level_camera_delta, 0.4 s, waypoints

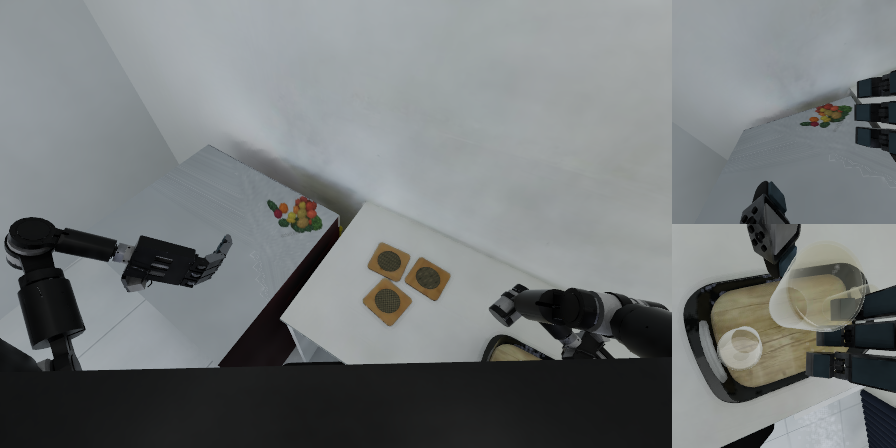R 692 939 154, -13 98 16, -3 -16 99, 34, tips -110 -56 137, -122 -125 123, -87 -133 129, -52 -136 120. L -440 696 425, -33 31 89, 94 9 32, 114, tips -112 41 144, -161 174 130, -136 197 129, -110 216 121. Base. Camera 1128, 0 81 59, 100 0 0

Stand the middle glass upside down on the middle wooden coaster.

R484508648505425499498t500500500i500500500m500500500r499499500 L500500500500500500500t500500500m501499500 B500500499
